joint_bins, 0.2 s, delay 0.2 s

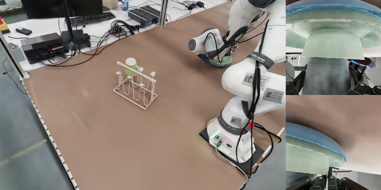R joints 148 -78 -114 -121 -13 146 67, 342 -50 59, -52 72 -46, -73 -65 -21, 5. L joints -61 36 24 -122 -113 108 -30, 380 -5 95, -16 -93 -33, 99 -17 0, 85. Camera -56 1150 762, 48 -47 -74, -63 -77 7

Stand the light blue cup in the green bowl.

128 128 128 128 128 128 128 0 129 130 127 129 127 128 129 129
